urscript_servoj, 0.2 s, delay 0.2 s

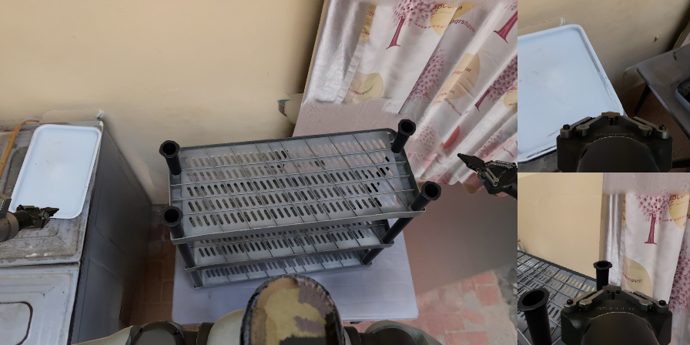R joints -117 14 100 90 66 -24 -64, 456 -451 646, 70 67 -25, 69 -72 0, 0. L joints 153 -16 -106 -77 -47 24 56, 397 646 352, 55 -23 -80, -40 -92 -1, 0. Camera -48 53 1510, 45 -1 -89, 2 -100 2
servoj([-2.0439, 0.2388, 1.7384, 1.5690, 1.1552, -0.4232, -1.1248]) # right
rq_move(255) # right
servoj([2.6765, -0.2806, -1.8503, -1.3368, -0.8258, 0.4268, 0.9802]) # left
rq_move(255) # left

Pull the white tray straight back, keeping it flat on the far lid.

servoj([2.6547, -0.2057, -1.7996, -1.2211, -0.8088, 0.4065, 1.0117]) # left
